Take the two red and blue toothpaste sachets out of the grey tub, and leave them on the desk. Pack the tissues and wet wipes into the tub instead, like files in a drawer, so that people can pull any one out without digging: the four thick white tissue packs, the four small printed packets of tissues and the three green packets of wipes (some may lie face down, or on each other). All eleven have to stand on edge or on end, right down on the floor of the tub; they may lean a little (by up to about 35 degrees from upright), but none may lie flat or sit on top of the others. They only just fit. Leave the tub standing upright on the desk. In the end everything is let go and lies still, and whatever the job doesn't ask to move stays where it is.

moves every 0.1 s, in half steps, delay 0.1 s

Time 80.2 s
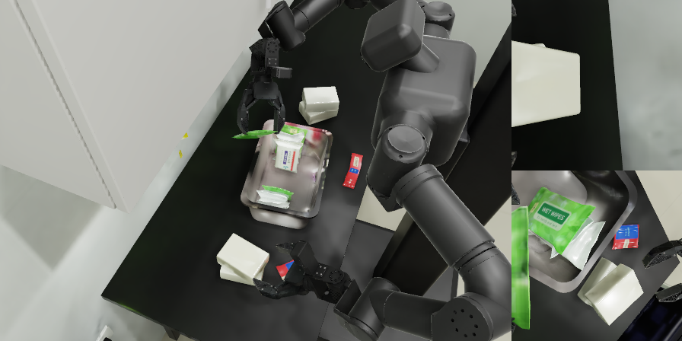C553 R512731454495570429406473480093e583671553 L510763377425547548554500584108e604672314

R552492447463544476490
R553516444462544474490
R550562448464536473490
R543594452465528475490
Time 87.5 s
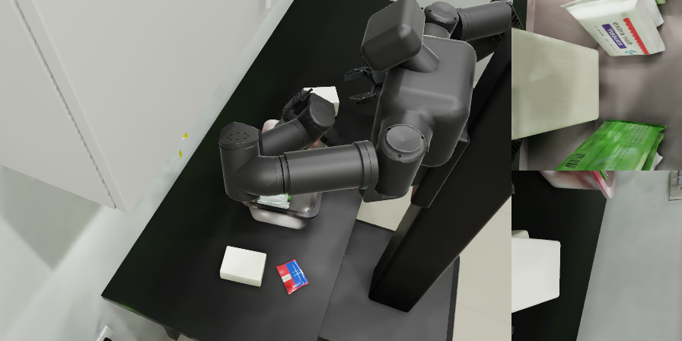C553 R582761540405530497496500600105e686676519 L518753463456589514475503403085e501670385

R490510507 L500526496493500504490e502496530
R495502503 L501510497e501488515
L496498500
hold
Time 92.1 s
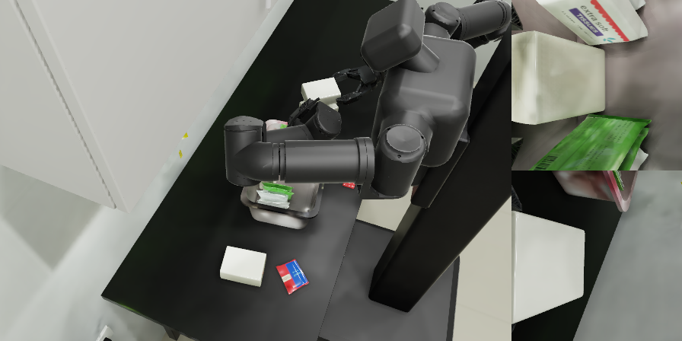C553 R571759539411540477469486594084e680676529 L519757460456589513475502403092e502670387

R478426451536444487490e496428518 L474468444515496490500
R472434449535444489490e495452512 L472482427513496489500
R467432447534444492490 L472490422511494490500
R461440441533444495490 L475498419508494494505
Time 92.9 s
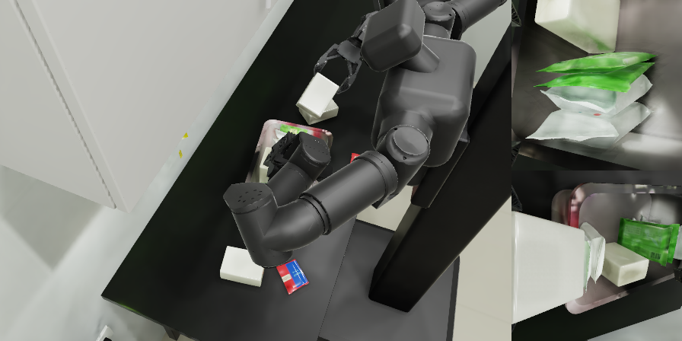C553 R560737515452570447412461528084e669661543 L511755431464590523480517404098e516664340

R455458420534442505490 L488514419
R455462415535442507490 L490516418497500504500
R454466413534442510490 L490518418495500507500
R457472410534444510490 L493522419493498508505
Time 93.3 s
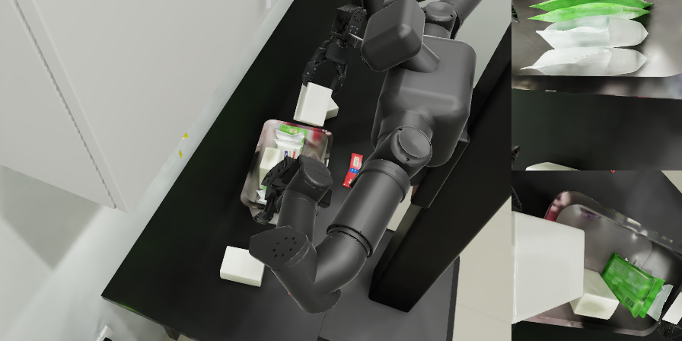C553 R552731499471582450412457482084e652662554 L509758414462590522479514403101e535667322

R458476412537444511490 L496522421493498508505
R459478409538444512490 L501526421494498510506
R458482407538446514490 L503528420493498513500
R461488405541448515490 L507534420490498512500
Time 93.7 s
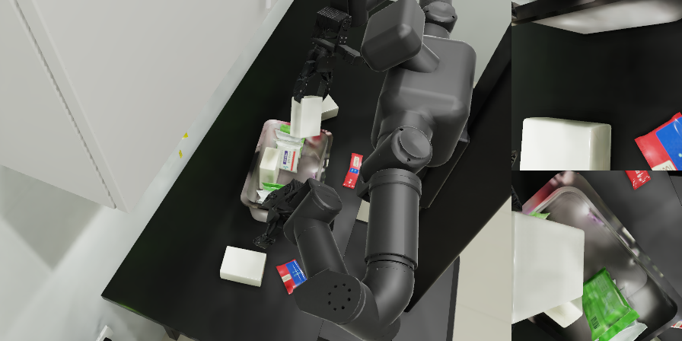C553 R543728483481592466429463440084e621660561 L509763399455587517478508403107e557673312

R464494406543448514490e303456473 L510536421489498510500
R468500409544450516490e303448447 L512544431491498509500e583504492
R468508418548452516490 L513548437493498508500e568502497
R477520431545458513490 L513554455
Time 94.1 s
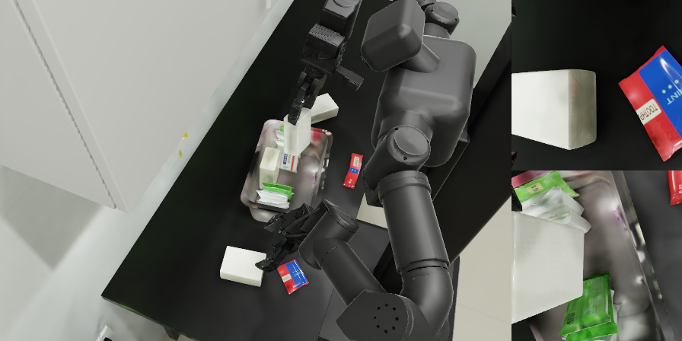C553 R536729467478597490457481412084e586654554 L510770385447584512478500402108e573675310

R481526445540464513490 L508556467
R493526468529476508490 L503542483
R498522483518486504490 L497528495
R500514496508494503490 L496512500
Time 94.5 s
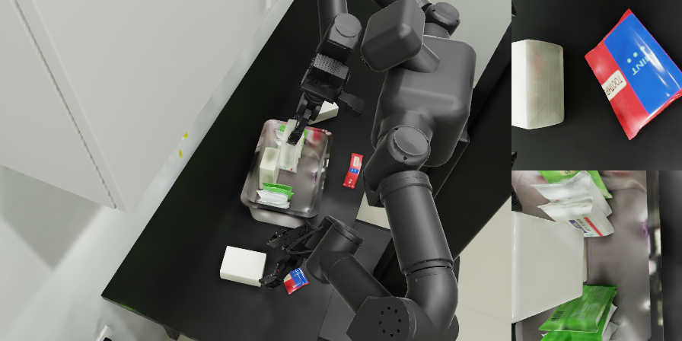C553 R533733459472596506475499403084e566649540 L512779381448585511479500402108e575676310

R501506497 L496504500
L496498502
L496498502
L496498502
L496498500
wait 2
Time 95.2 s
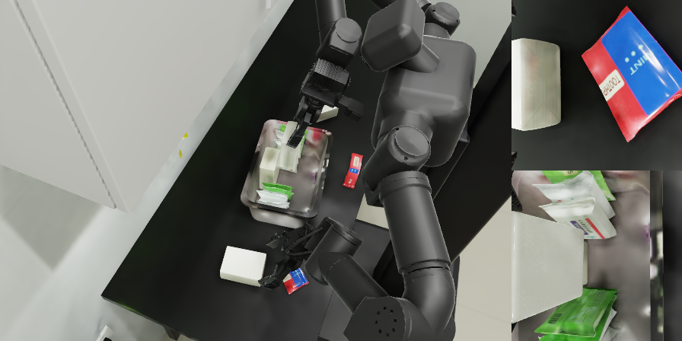C553 R533734459471596507476500403084e565649539 L511779381448584511479500402108e574677310

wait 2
R500504500 L498506501
R500508500 L496514502
R503512501 L496516502
R503514501 L496516500
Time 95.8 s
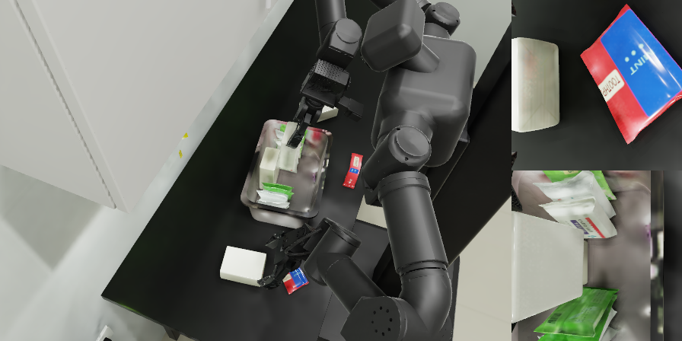C553 R533735459471595507476500403084e564649538 L511781381448585511479500402108e572678310

R502516499 L496516500
R502516499 L496516502
R503514501 L495516503
R503514501 L495516503
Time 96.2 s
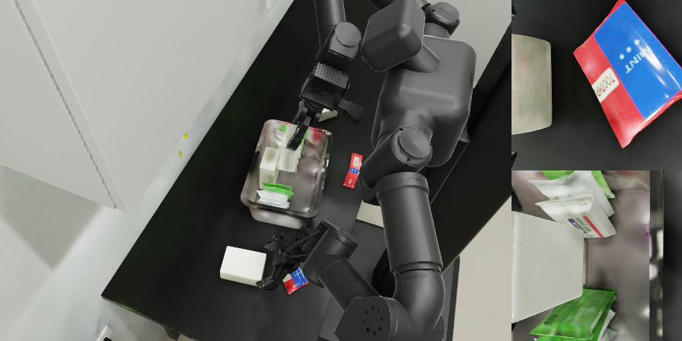C553 R533737459471595507476500403084e564650538 L510785381448585511479500402108e570679311

R502514499 L496516502
R502516499 L496516502
R503516501 L496518502
R503516501 L495516503
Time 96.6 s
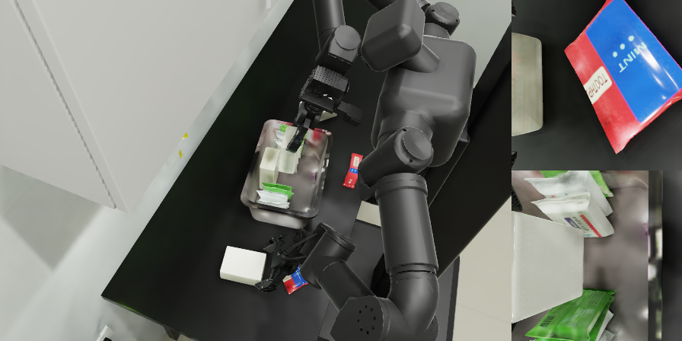C553 R533740459471595507476500403084e563651538 L509788381448585511479500402108e569681311

R503510501 L496510502
R502504499
hold
hold
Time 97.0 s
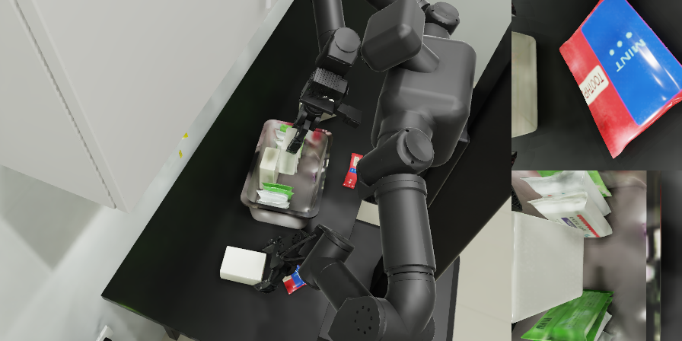C553 R533741459471595507476500403084e563652538 L509789382448585511479500402108e568683312

hold
L500500500500502500460
L500500500500502500460
L501500497500500500460
L502500499500500500473
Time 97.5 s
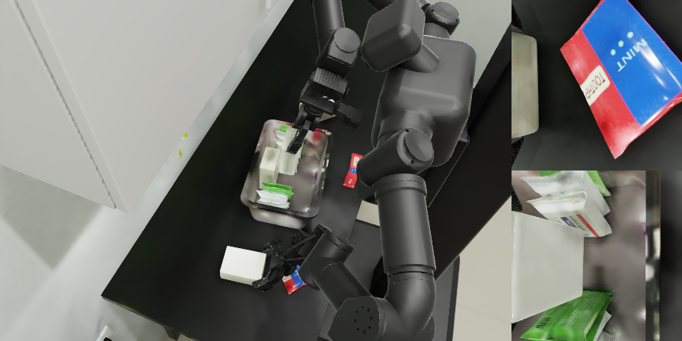C553 R534741459471596507476500403084e563652538 L508789382448584512478500402084e568682312

L502500499499500498480
L502500499499500498480
L502500499500500500480
R500512500 L502494499
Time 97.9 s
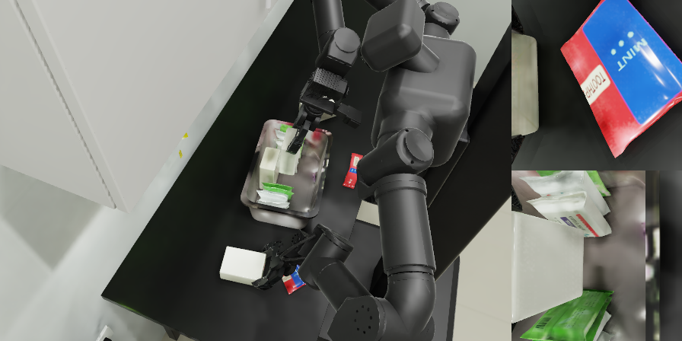C553 R534741459471596507476500403084e563653537 L509789381448584511478500402084e568682311

R500526500 L501488502
R503554501 L499472503501500497490
R503572501 L501462502500498496490
R506580504 L503446505499496489490
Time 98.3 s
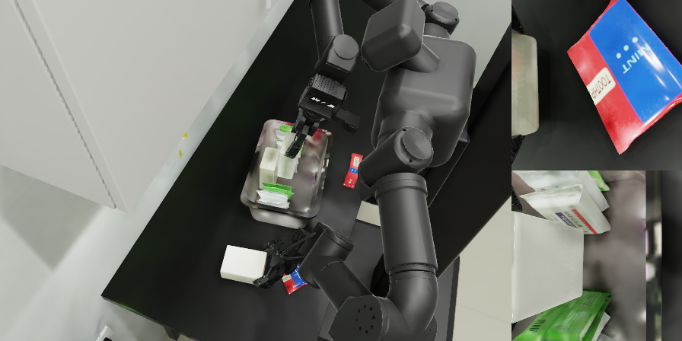C553 R533749459470595507476499403084e561657536 L509785382449585511479500402084e569679311

R506576504 L509436509501494484490
R505566502 L504426513504494485490
R507558501501502497490 L507430514503494483490
R504544500 L507434519501496484490
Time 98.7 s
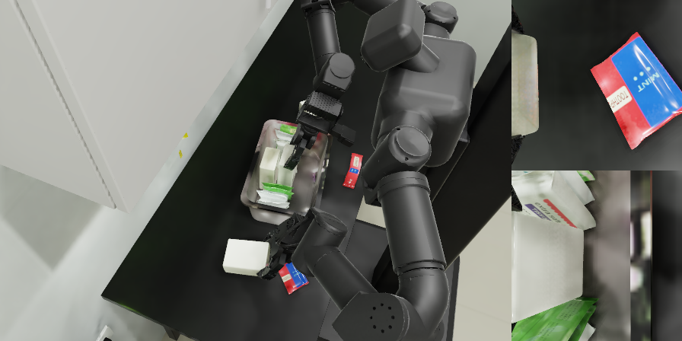C553 R533762459471595507475500403084e559663534 L513772384462592510484504401084e570676310

R504536500 L509436522501496484490
R503522501 L511438526501498484490
R503516501 L509440527501498484490
R500508500500498500514 L511440530501498484490
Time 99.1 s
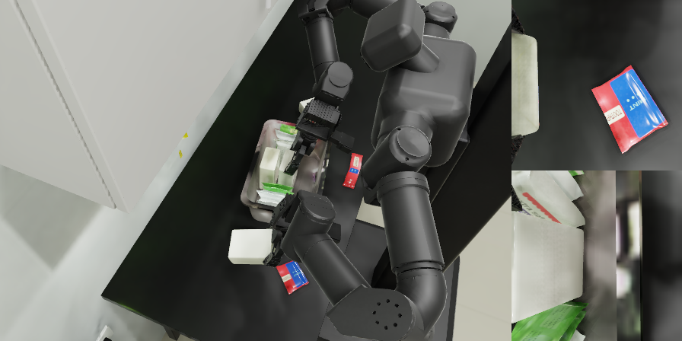C553 R534767459472596507475500403084e558666532 L517761388476597509488507401084e565674310

R500504500500500500508 L513440531502500481490
R501500502500500500506 L515442535501500479490
L514444533499500480490
R503488501 L517444538500502478490
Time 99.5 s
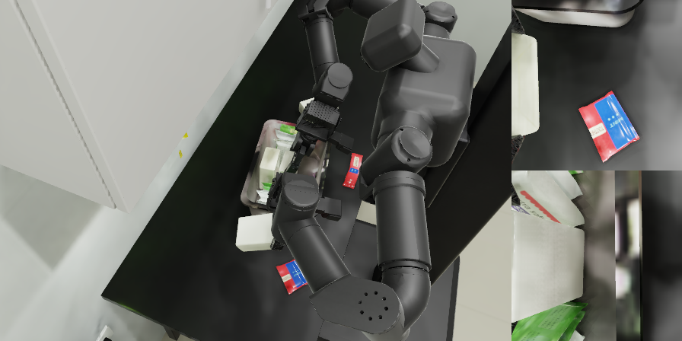C553 R533768459472596507475500403091e558666532 L522750394492599509491509401084e555671312

R504474500 L521444541499502476490
R500454504 L520444544499502476490
R495444512 L523446546498502474490
R479452539491498509500 L523450546497504472490
